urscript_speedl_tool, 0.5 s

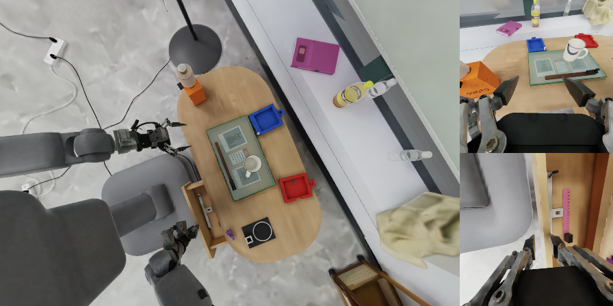R -181 862 -328, 18 98 8, 91 -19 37, 30. L -169 648 113, 78 58 21, 25 2 -97, 88. Camera 841, 0 100 6, 100 0 0

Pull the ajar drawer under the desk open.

speedl(in_tool([-0.001, -0.028, -0.005, 0.00, 0.00, 0.00]), a=5) # right
rq_move(168) # right
speedl(in_tool([0.000, 0.000, 0.000, 0.00, 0.00, 0.00]), a=5) # left
rq_move(0) # left
